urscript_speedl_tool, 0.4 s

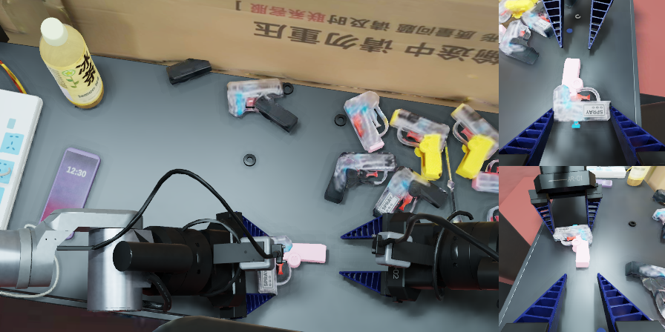R 141 1107 118, -83 56 5, 7 0 100, 50. L 26 1122 103, 71 71 3, 5 0 -100, 83. Camera 1139, 0 98 22, 100 0 0

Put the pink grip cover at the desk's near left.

speedl(in_tool([0.019, 0.003, 0.067, 0.00, 0.00, 0.00]), a=5) # right
rq_move(132) # right
speedl(in_tool([0.002, 0.001, 0.001, 0.00, 0.01, 0.00]), a=5) # left
rq_move(90) # left
